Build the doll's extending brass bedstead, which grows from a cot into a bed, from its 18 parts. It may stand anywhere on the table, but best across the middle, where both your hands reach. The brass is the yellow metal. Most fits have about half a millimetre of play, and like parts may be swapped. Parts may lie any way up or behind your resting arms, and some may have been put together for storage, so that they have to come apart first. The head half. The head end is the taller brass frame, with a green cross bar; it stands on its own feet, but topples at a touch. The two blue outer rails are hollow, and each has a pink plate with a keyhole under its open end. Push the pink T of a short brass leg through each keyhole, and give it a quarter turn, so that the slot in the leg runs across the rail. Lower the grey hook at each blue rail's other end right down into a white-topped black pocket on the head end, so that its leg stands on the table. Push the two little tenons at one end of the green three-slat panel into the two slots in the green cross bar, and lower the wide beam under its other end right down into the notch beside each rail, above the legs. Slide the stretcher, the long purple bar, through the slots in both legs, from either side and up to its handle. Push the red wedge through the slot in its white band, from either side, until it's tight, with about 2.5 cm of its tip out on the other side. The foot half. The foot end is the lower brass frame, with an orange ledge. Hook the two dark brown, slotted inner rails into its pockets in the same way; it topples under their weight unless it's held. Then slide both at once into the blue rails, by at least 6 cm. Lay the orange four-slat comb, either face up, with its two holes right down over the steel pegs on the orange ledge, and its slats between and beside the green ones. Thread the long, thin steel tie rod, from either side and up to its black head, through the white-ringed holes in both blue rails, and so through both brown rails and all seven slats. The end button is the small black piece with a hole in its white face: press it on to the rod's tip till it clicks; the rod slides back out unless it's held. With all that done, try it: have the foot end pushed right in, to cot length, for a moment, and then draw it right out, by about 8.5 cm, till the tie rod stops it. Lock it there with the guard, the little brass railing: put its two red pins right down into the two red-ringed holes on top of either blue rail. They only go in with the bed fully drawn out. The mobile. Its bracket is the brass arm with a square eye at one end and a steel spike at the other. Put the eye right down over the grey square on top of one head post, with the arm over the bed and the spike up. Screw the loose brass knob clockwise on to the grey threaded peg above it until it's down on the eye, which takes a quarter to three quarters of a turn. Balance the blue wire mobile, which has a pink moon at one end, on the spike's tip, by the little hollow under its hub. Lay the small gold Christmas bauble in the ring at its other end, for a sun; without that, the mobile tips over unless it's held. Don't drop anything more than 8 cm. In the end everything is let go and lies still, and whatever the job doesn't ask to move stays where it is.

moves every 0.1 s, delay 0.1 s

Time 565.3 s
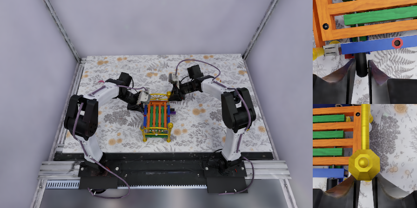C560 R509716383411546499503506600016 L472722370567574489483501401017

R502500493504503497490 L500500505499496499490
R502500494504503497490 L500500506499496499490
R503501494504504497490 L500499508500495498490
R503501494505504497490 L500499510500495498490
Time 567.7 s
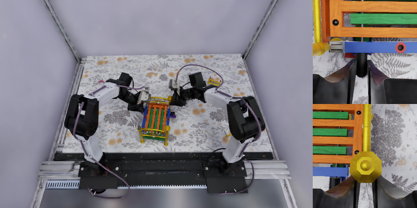C560 R510716377414549509510499599015 L473723370568572489486498401015

hold
R499500500500500501514
hold
hold
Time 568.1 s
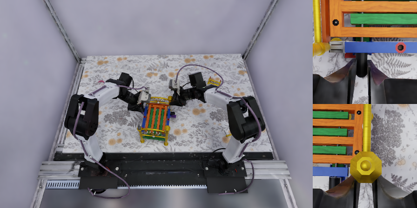C560 R510716376413549509509499600027 L473722371568572490485500401015

R501500502500501500492 L498500496
R502499504500501500490 L498500495497499501490
R503499505500501500492 L498500495497499501490
R503500507 L499500495497499501490
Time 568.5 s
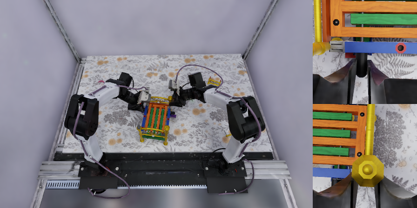C560 R510716377413549509509498600020 L473722371568572490485500401015

R504500509 L498500495497499501490
R504500512 L498500496497499501490
R504500514 L498500496497499501490
R504499516 L499500496497499501490
R504499518 L499500495
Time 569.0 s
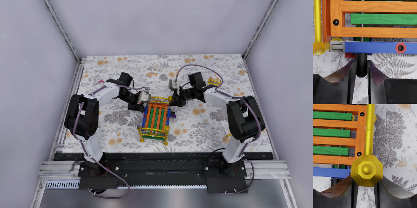C560 R510716377413549507508500600019 L473722371568572490485500401015

R505499518 L499500496
R505500517 L498500496
R505500517502503500500 L498500496
R505499516502503500500 L498500496
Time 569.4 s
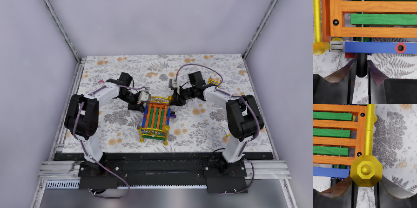C560 R510716377413549506507500600019 L473722371568572490485500401015

R505500516502503499500 L499500496
R505500516502503499500 L499500497
R503499515502503499500 L499500497
R502499511 L499500498
